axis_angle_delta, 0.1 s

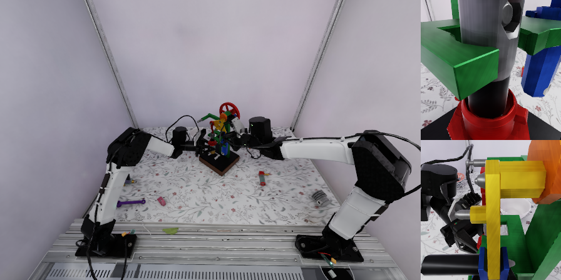R 380 -51 228, 64 70 -32, 74 -67 0, 18. L 434 12 115, 5 -99 -12, -100 -6 1, 30. Camera -176 4 666, 77 2 -64, 1 -100 -2

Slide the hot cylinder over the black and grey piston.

right position: 0.0 0.0 0.0; gripper: 1.5
left position: -0.1 0.0 0.5; rotation: 0.00 -0.87 0.49 0.7; gripper: 0.0
